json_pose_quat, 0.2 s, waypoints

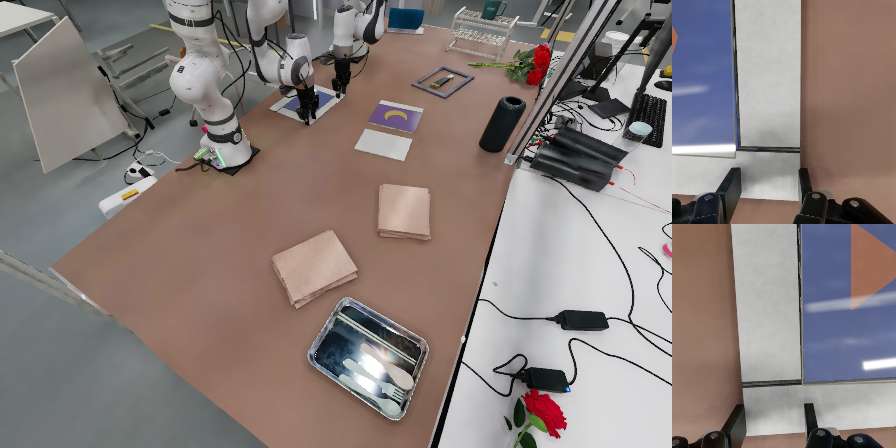R 138 -169 14, 1 10 -100, 5 99 10, 46. L 153 89 14, 0 -9 -100, 5 99 -9, 45. Camera 819 -1102 767, -30 51 -80, 87 50 -1
{"right": {"position": [0.138, -0.169, 0.014], "rotation": [0.003, 0.026, 0.998, 0.049], "gripper": 0.046}, "left": {"position": [0.153, 0.089, 0.014], "rotation": [0.001, -0.026, -0.999, 0.045], "gripper": 0.045}}

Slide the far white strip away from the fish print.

{"right": {"position": [0.152, -0.156, 0.016], "rotation": [-0.001, 0.027, 0.998, 0.058]}, "left": {"position": [0.164, 0.076, 0.013], "rotation": [0.004, -0.030, -0.998, 0.058], "gripper": 0.046}}
